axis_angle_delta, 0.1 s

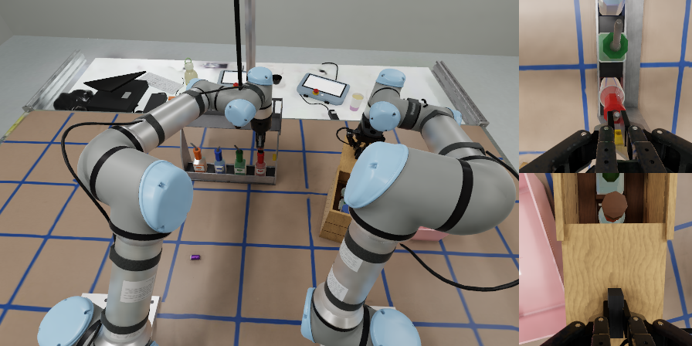R 612 -420 196, 0 1 -100, 27 96 1, 17. L 622 -50 188, 0 -1 -100, 100 -2 0, 12. Camera -110 -63 949, 63 1 -78, 4 -100 1

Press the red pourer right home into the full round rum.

right position: -1.9 0.6 0.1; rotation: -0.41 -0.90 -0.17 0.1; gripper: 0.0
left position: -0.1 0.1 -0.2; rotation: 0.20 0.98 0.00 0.5; gripper: 2.6
